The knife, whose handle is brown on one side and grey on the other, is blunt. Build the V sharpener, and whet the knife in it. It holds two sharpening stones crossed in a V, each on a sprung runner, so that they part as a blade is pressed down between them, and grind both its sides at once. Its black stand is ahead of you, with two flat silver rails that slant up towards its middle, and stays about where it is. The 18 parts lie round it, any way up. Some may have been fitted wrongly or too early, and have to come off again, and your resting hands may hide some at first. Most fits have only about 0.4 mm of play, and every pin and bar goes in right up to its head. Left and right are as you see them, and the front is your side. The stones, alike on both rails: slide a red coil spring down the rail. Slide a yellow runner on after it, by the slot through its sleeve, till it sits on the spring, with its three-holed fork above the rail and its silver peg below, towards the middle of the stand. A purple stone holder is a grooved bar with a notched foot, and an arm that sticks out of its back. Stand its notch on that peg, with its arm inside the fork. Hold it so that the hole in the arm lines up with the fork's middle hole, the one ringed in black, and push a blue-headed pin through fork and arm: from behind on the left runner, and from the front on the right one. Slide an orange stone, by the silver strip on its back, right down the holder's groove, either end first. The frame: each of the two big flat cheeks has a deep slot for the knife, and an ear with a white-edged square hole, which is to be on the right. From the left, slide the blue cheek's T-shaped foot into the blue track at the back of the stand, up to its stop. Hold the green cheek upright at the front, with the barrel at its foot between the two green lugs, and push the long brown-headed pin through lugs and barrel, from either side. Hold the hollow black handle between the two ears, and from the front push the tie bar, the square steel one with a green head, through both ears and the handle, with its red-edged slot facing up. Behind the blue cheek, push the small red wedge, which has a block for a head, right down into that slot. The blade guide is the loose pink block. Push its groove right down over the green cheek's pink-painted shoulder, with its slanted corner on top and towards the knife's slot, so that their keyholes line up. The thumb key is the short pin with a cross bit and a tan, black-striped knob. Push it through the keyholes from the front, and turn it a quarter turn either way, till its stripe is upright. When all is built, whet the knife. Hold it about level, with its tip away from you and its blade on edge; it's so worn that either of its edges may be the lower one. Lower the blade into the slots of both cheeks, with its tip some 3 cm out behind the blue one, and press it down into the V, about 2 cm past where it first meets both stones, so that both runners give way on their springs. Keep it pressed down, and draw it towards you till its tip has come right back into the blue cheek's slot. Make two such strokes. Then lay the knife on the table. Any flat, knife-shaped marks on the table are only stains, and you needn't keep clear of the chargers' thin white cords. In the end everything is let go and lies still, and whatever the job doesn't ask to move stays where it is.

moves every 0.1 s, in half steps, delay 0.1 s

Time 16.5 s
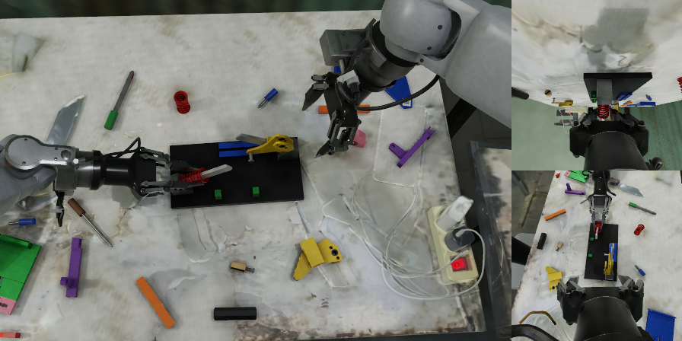C569 R520705345465593490484505599088e609613286 L477733338591541507493500600031e381638278

hold
hold
hold
hold
hold
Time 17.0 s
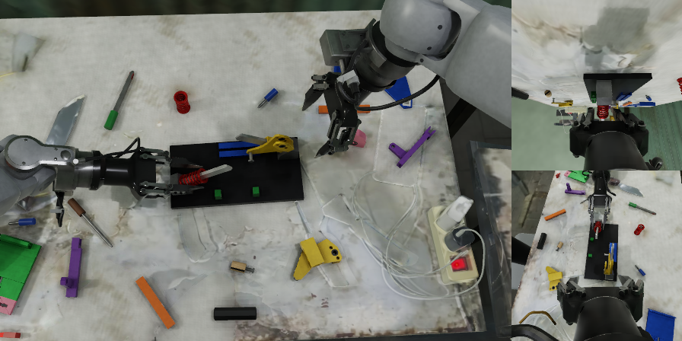C569 R520705345465593490484505599088e609613286 L477733338591541507493500600039e381638278

hold
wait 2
R499508504502502500460 L488494498
R497516508502506498460 L476490498
R493538515500510498463 L457484503500496502509
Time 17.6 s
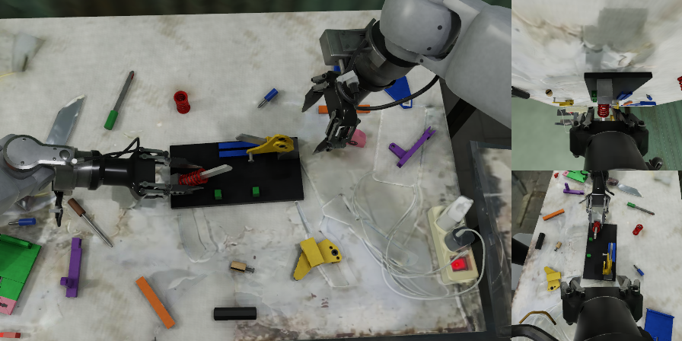C569 R520706346465593492485503599068e609613287 L476732338591541506493500600039e380638277

R490554523503514496482 L446480507499492504509
R490560523503514496493 L444478529494476513506
R489556514500510498500 L450482546486462522500
R490540509500506500500e481502515 L465480563486450524500
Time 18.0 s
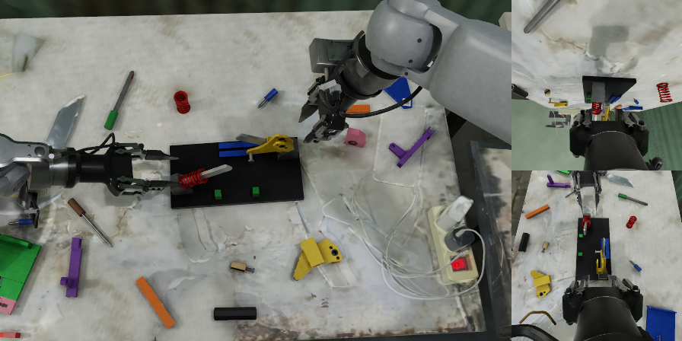C569 R518716351466594497494501600041e607617289 L465730342586549516480503598047e375632271

R493526505e484492511 L478484571486442524500
R499510504 L494494572486440522500
L501500575488440520500
L512508571491448515500
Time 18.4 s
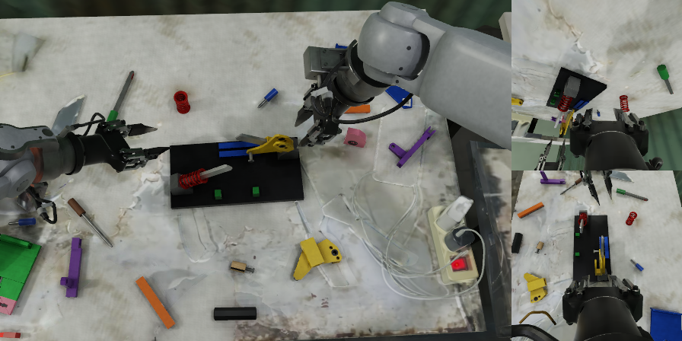C569 R517721352466594497496502600041e605617291 L458730359561566543439505579047e373625267

L519510568496454511500
Re491484503 L517520558496462510500
Re491482505 L521524544497472506500
L513522533499482504500
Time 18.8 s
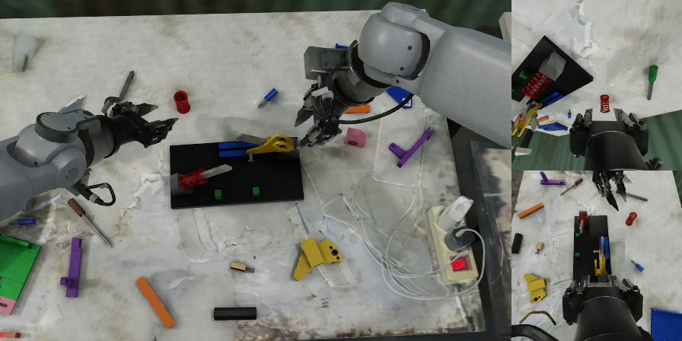C569 R517721352466594497496502600041e604616291 L460733373539572558416501555047e378626275

L508518522500490502500
L502508513
L501502506
hold
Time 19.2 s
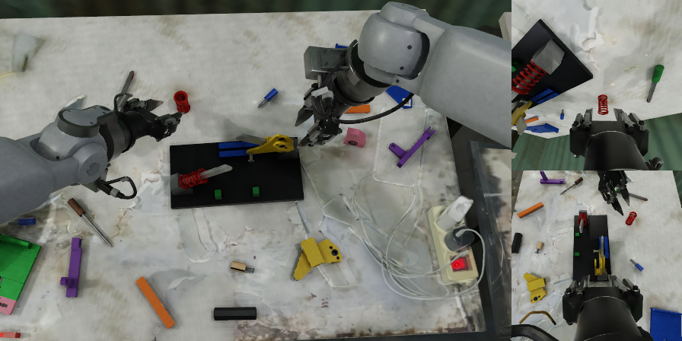C569 R517721352466594497496502600041e604615292 L461735376534573560413500549047e382628279

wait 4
R496510501
R492520501
R489538496
R485548495
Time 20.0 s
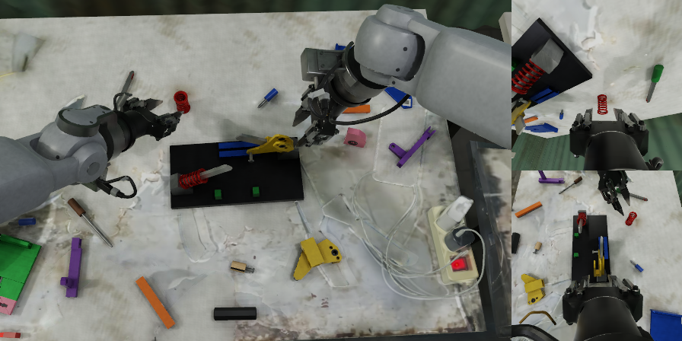C569 R515723352466594498496501600041e603615293 L461735377534573560413500549047e382628279

R487546496e479510517
R488538498e481504515
R496524499
R496516499
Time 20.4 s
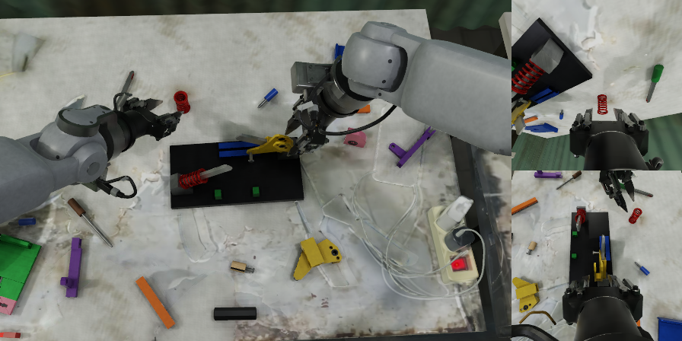C569 R512731352466594497496501600041e599618296 L461735377534573560413500549047e382628279

R500510498500502498460
R500506498500500498460
R501502496498500500471
R500500500500500500483
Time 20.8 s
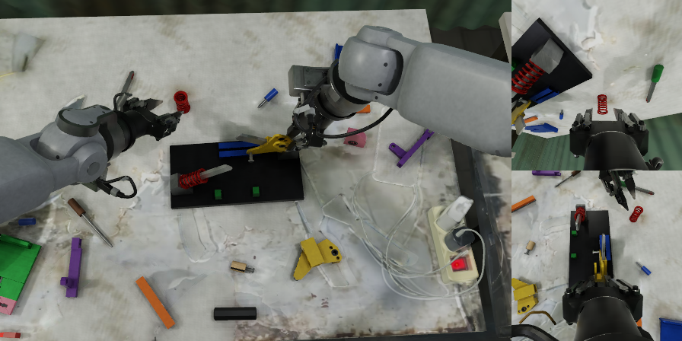C569 R512732352467594498496501600018e599618296 L461735377534573560413500549047e382628279

R500500500500500500483
R500500498500500500483
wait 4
R498498500
R494498499
R492496499
R490494498
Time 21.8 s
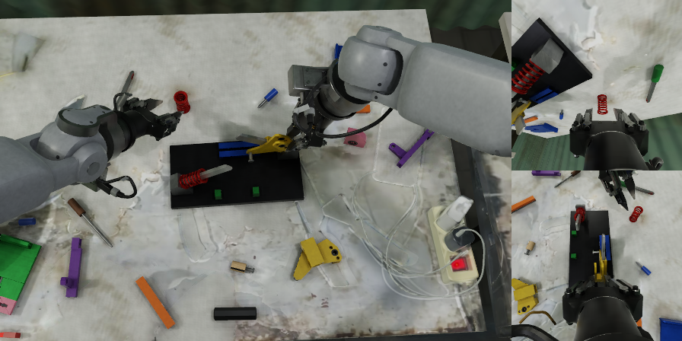C569 R512732352467594498496501600018e599618296 L461735377534573560413500549047e382628279

R488492498
R488492498e487484506
R492494499e489484504
R496498499
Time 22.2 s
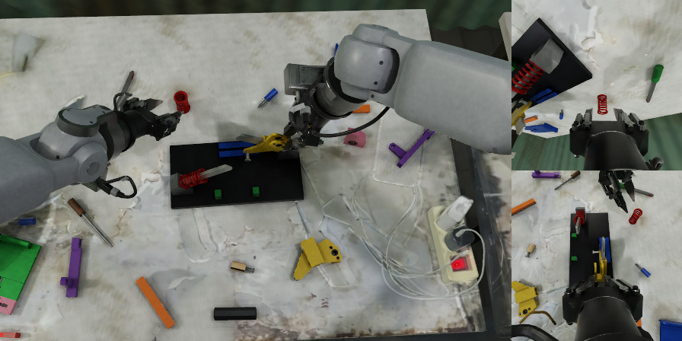C569 R511731352467594498497501600018e598617297 L461735377534573560413500549047e382628279

hold
hold
R490494498
R482488499
R474482498
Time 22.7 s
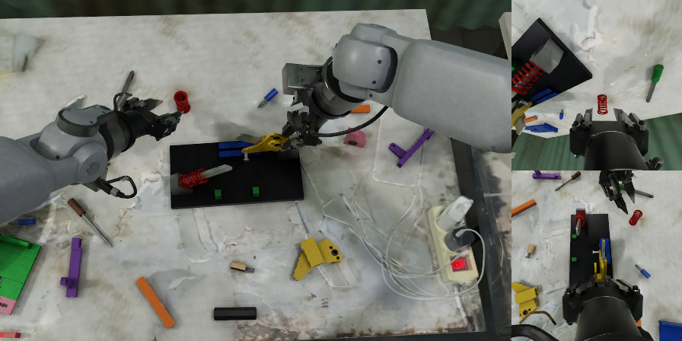C569 R510730352467594498497501600018e597616297 L461735377534573560413500549047e382628279

R470480497
R470480497
R472480497e476474508
R472480497e474470508
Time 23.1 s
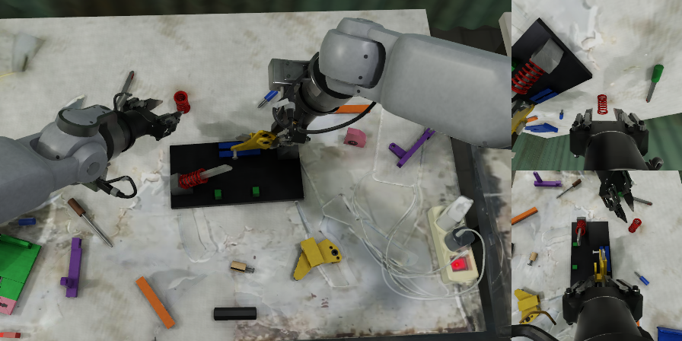C569 R505727351467594498497501600018e594614298 L461735377534573560413500549047e382628279

R468478499
R458472497
R452466498
R453464500e473470505
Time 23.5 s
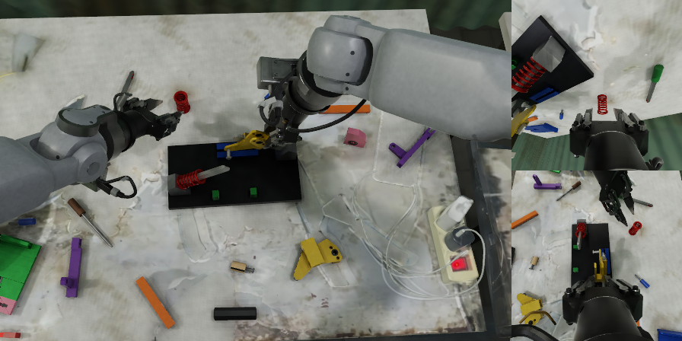C569 R500724351468595497497502600018e590610300 L461735377534573560413500549047e382628279

R469474501e471468505
R475480502
R476480500
R471476501
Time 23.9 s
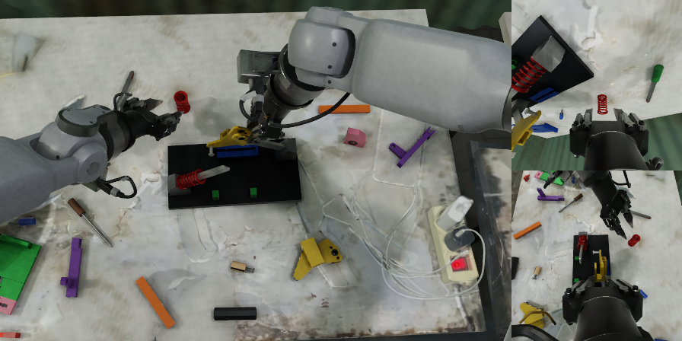C569 R493719350467594497496501600018e585605301 L461735377534573560413500549047e382628279

R471476501e469468503
R471478501e467464503
R482484501
R493494503
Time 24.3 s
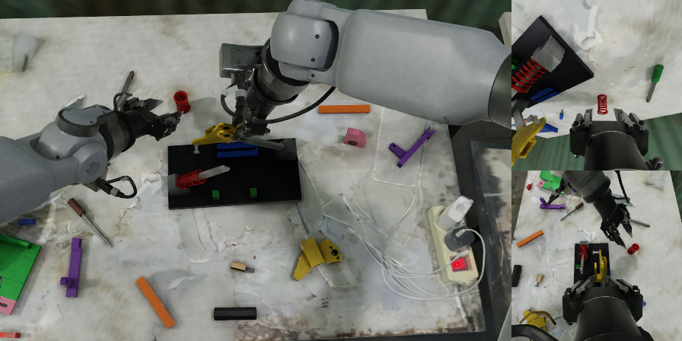C569 R488715350466594497496501600018e580601301 L461735377534573560413500549047e382628279

R499498504
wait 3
R500486502
R500472502
R520456501494504509490
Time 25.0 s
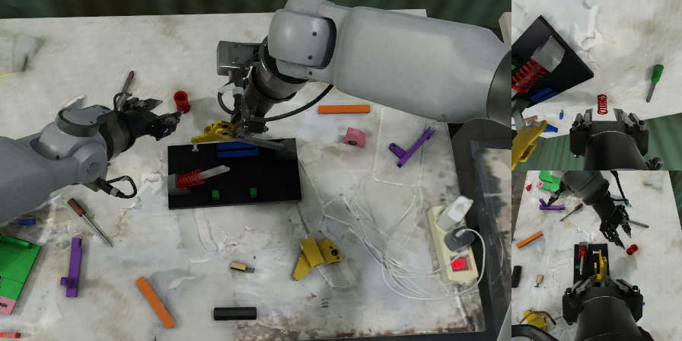C569 R487713350467594498496501600018e581600301 L461735377534573560413500549047e382628279

R541450499489510516490e550476468
R579468503483518526490e582500457 L502500498500492500500
R600486499478520533490 L502500498500484502500
R618514500474522534490 L516500491500476500500
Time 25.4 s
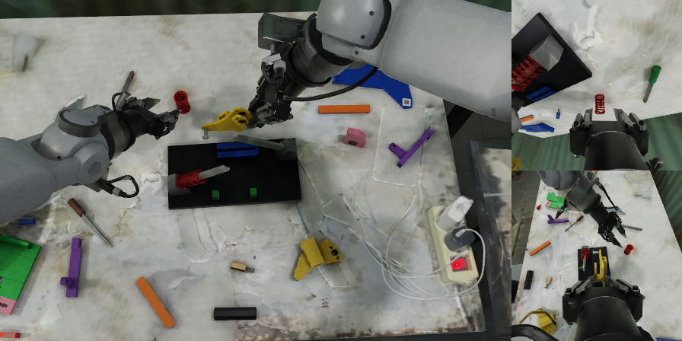C569 R497704351453588493503510599018e591599295 L460735377530573562410500544047e382629280

R614524499472522534490 L520498489500468500500
R605528502472520532490 L520502487498476498500
R601530505475518528490 L520500491500486498500
R578526505480512521490 L505502497500492500500e514492515
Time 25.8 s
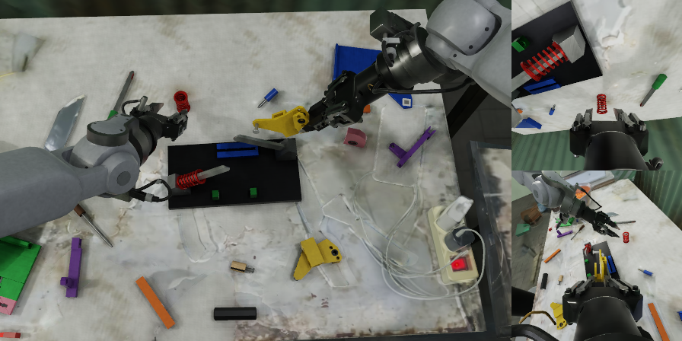C569 R518707350432571485511531594018e607610287 L462735377518573566404500527047e385631283

R566522507483510517490 L509502495e512486512
R540512505488508512490
R530510503493506507490
R512502500497502506490
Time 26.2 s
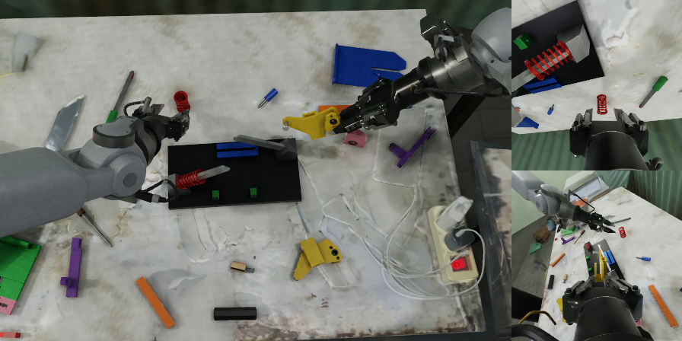C569 R529710351423561482513542590018e610618286 L463735376517573567403500524047e386630284

R506502501
hold
hold
hold
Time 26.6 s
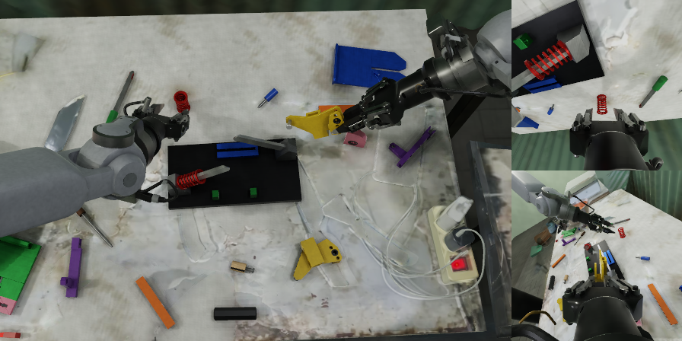C569 R531710351422560482513543589018e611619286 L463735376517573567403500525047e387630285

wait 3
L503508507
L506516513
L504528525
L504538533
L503534533
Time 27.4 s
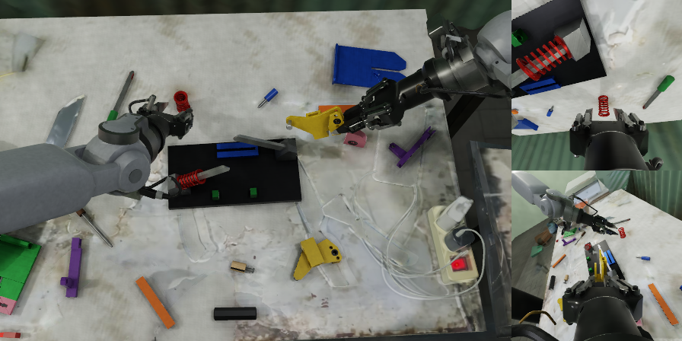C569 R531710351422560482513543589018e611619286 L464739380517573567403500525047e389631287

L501530529e530502525
L501518520e527494521
L498512514
L494504509500500502460
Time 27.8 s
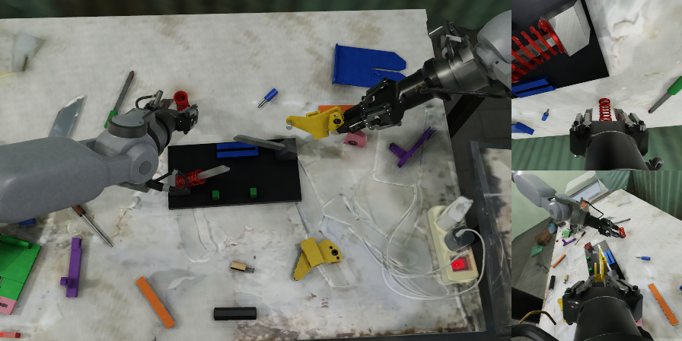C569 R531710351422560482513543589018e611619286 L466744384517573566403500525047e394633291

L495502503500500500460
L496502501500500500464
L496502501500500500475
L496502501500500502475
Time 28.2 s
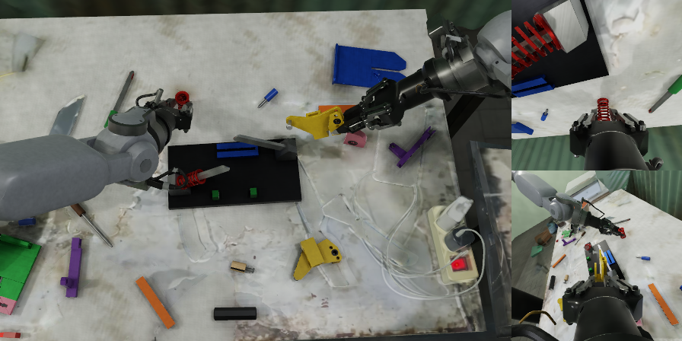C569 R531710351422560482513543589018e611619286 L466744385518573566403500525026e395633292

L494502501500498502475
L494502501
L496502501
hold
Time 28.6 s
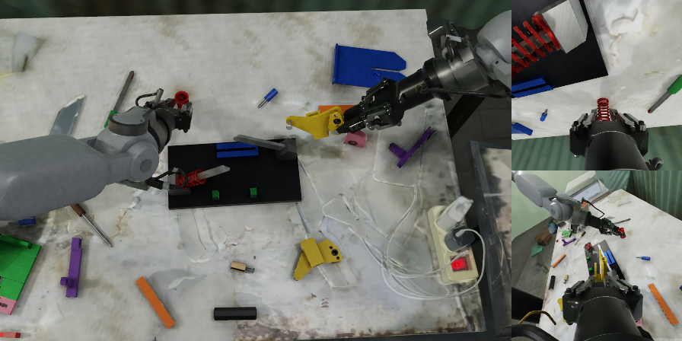C569 R531710351422560482513543589018e611619286 L466744385517573566403500525026e395633292

hold
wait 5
L498486500
L498472500
L505450495497494491490
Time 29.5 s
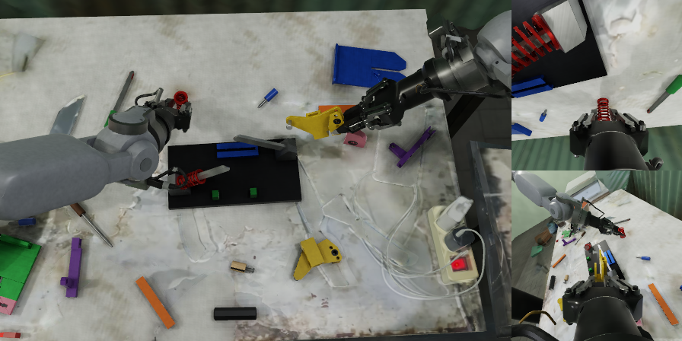C569 R531710351422560482513543589018e611619286 L465744384516573566403499525026e394632291

L510436491492486485490
L516430476485470471490
L522426465478458460490
L530434454475452457490
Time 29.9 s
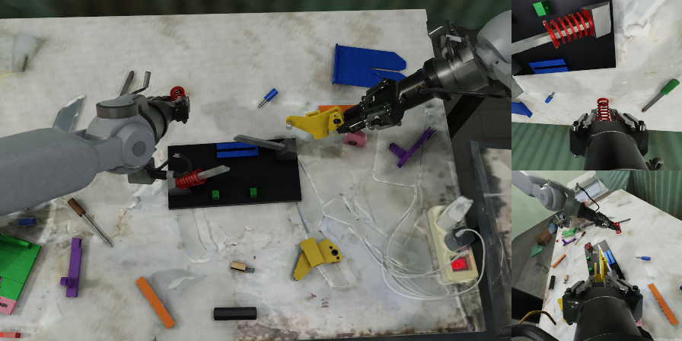C569 R531710351422560482513543589018e611619286 L466733380516577561401516507026e390629288

L530438454473450457490e477494478
L535448449473448457490
L531454450473444459490
L537466448470442460490
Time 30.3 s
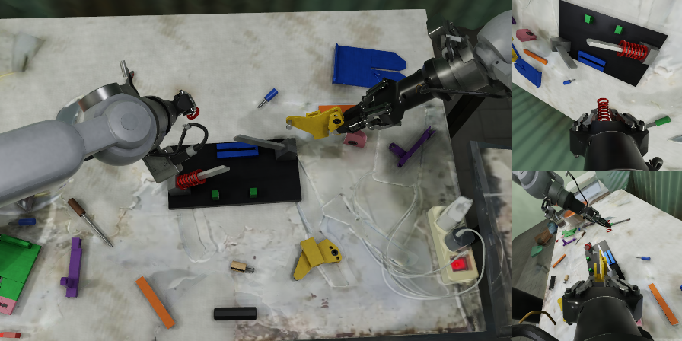C569 R531710351422560482513543589018e611619286 L471723370519584551417541463026e386629284

L537472448470442462490
L543480452473446469490
L546486457474448473490e516510515
L548494466479460478490e523506520
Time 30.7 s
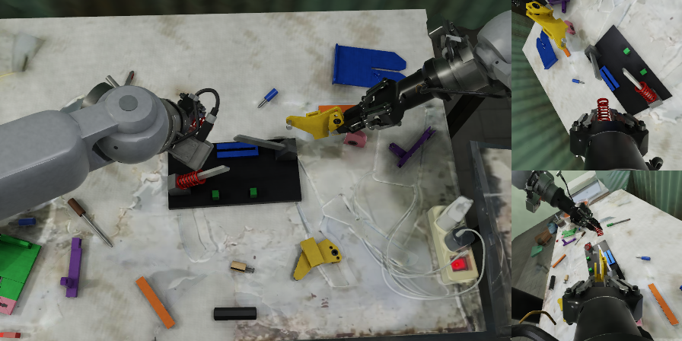C569 R531710351422560482513543589018e611619286 L477720359521589540453545424026e386632284

L542498479487470484490
L530502489491480490490
L523504494495488495490e538406529
L499496508500494502490
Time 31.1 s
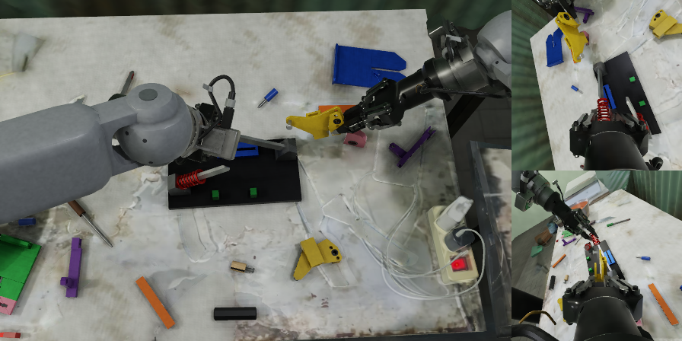C569 R531710351422560482513543589018e611619286 L486720354524591534475540412026e390629288

L490496509
L493498505
L498498502
L498498502
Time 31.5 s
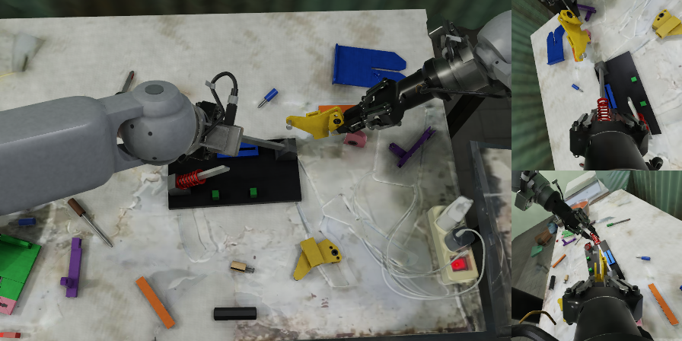C569 R531710351422560482513543589018e611619286 L486720354523591535476540411026e393622290

L497498504
L497498504
L498496502
L498496502
L498498502
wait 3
L500498502
L502500500
L504502501
L506504499e511476506
L508504499e515472509
L504502503
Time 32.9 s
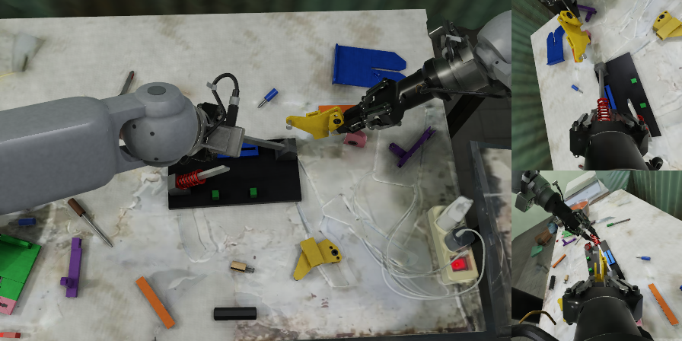C569 R531710351422560482513543589018e611619286 L487721354523591534476540411026e394621291

L506502503
L508504501
L508506501e519474509
L506504501e521466508
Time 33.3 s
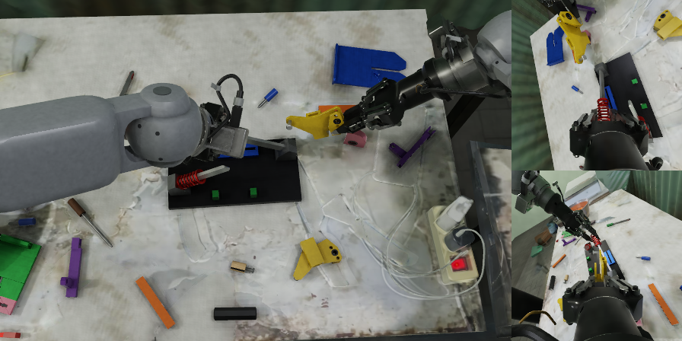C569 R531710351422560482513543589018e611619286 L488722354523591535476540411026e396619292

L499500504
hold
hold
hold
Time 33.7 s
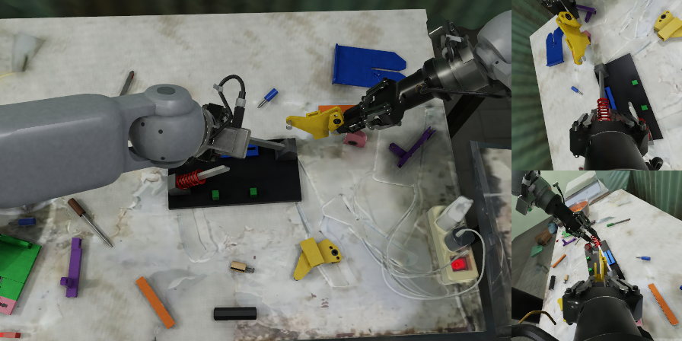C569 R531710351422560482513543589018e611619286 L488722354523591535476540411026e399615293

L510504502
L520510499500502498490
L529518499
L532522501e541486521
L535522500e549480525
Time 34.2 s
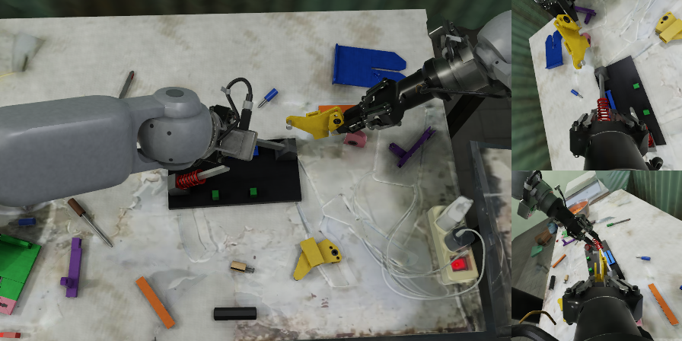C569 R531710351422560482513543589018e611619286 L492725354524591535476540412026e401616295

L530520503
L532522501
L534524502e543494520
L535522500e549486521
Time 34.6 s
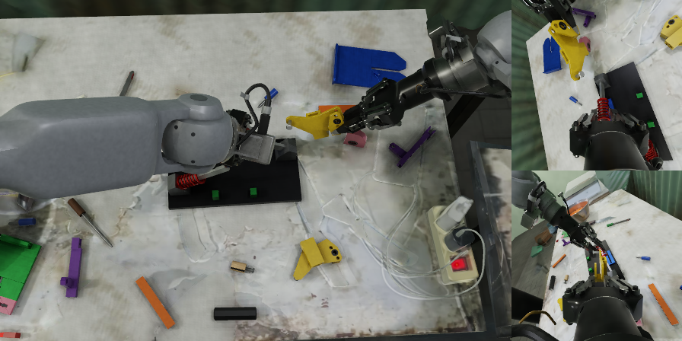C569 R531710351422560482513543589018e611619286 L499729355524591535476540412026e409615299

L530520503
L532520503
L534522502498500498490
L530520501e542490513
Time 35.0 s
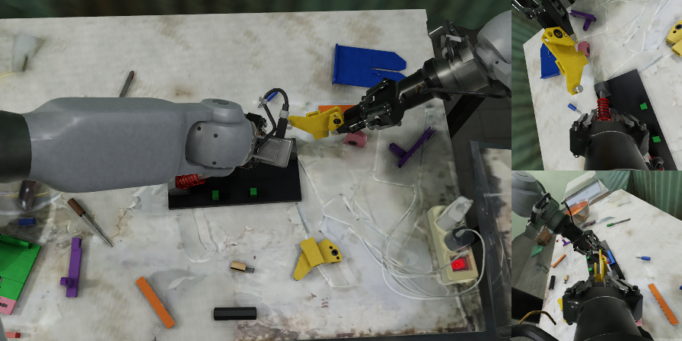C569 R531710351422560482513543589018e611619286 L505734355524591535475540412026e417615302

L524516502e545482512
L510506502
L504502501
hold
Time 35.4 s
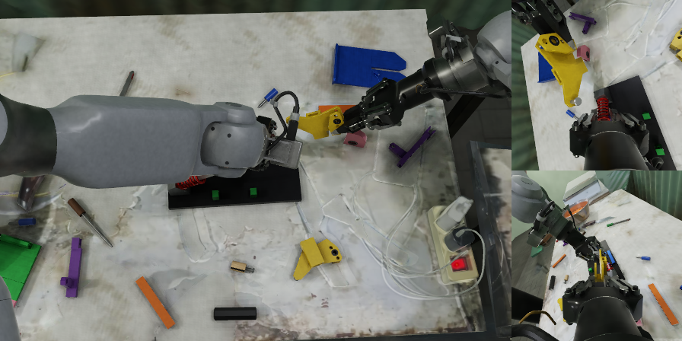C569 R531710351422560482513543589018e611619286 L509736355524591534476540411026e423614304

hold
L502498500500500500515
L502498500500500500515
L500498500500500500513
hold
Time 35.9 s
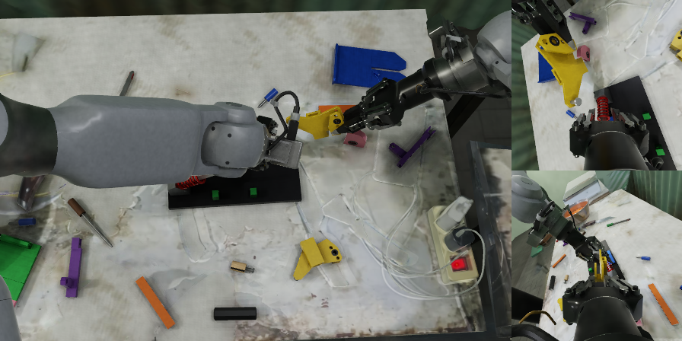C569 R531710351422560482513543589018e611619286 L509736355524591534476540411037e423613304

hold
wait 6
L497488495
L493474491
L489454484501498496500
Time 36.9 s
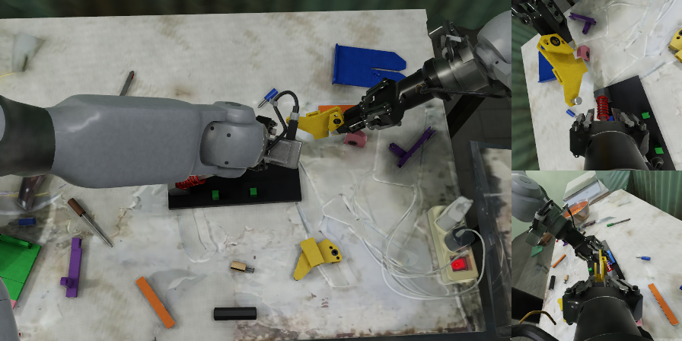C569 R531710351422560482513543589018e611619286 L508735355524591534476539411039e422612303

L485442479499498494500e480436476
R492494499503498496490 L463430478491492484500e448428459
R484486499505498493490 L439422479486486475500
R458474499510494488490 L410436481475478465500
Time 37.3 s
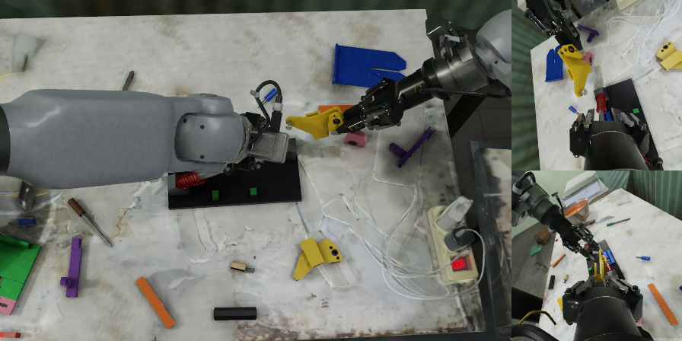C569 R530710351423561483514542590018e610618286 L503723350531590531483537409039e413603297

R436468497515490482490 L405450476468476460500e369496413
R402468493522484475490 L396466482464472459500e381516413
R384472490525482472490 L393476486462472461500
R374482487525480470490 L390492491458472462500
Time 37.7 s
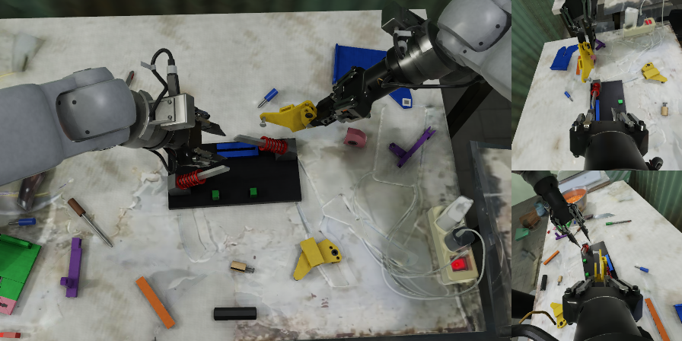C569 R516705352434574487513528595018e606609288 L485713344552584516507515401039e389603281

R378494489524478468490 L390504493455474464500
R392512490522478467490 L395518496457478468500
R406524492521478469490 L401524499458478473500
R444538495517484474490 L421530501463484479500
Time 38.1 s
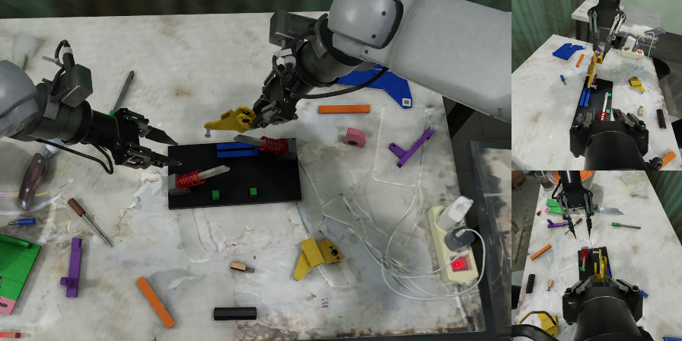C569 R493706351455589493504510599018e589599296 L466712341571570500521479404039e378611272

R466544496512486480490 L435532503470488485500
R492540501506492487490 L459528501481492491500e500534510
R500532500503496492490 L473524502487494494500e501528506
R507516505e486490502 L490510500494498497500
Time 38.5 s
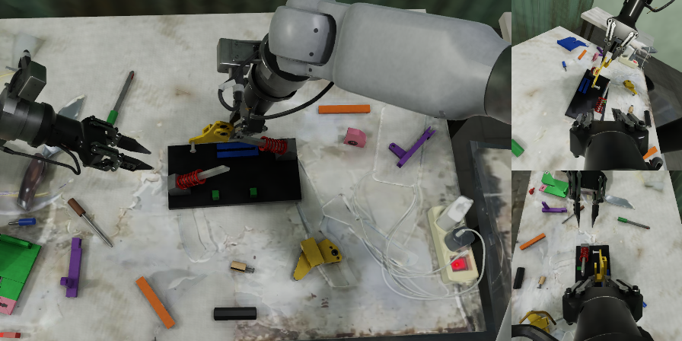C569 R487714350466594496496503600018e578598301 L455717340578562493524459412039e377618273

R502506502e486488500 L495506503
R501498504
R499498504
hold
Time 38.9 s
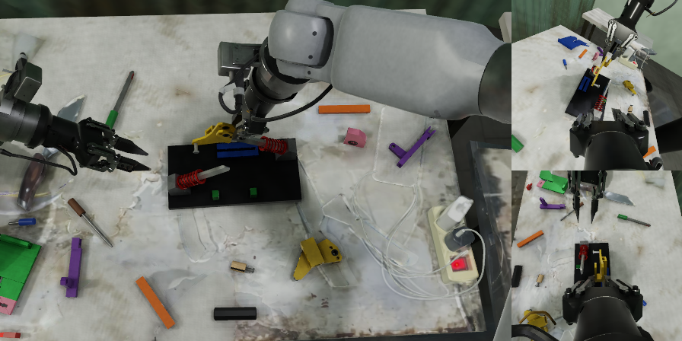C569 R488715350467594497496502600018e576597301 L454718340579561493525458413039e377619273

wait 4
R502500500
R504502501
R506504501
R506504501
R508506501
R510506502
R510508500e496490497
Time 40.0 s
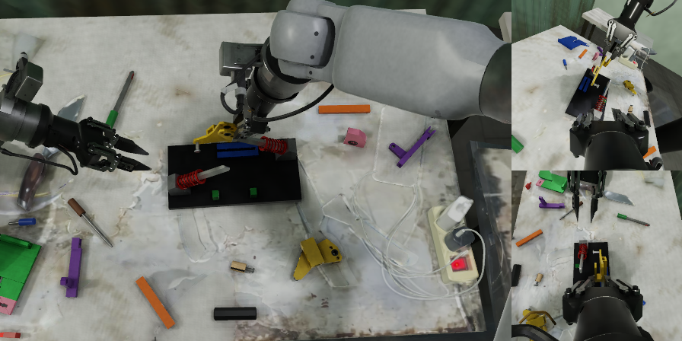C569 R489716351467594497496502600018e576597301 L454718340579561493525458413039e377619273

R508508499e494490497
R508506499
R508504499
R508504501
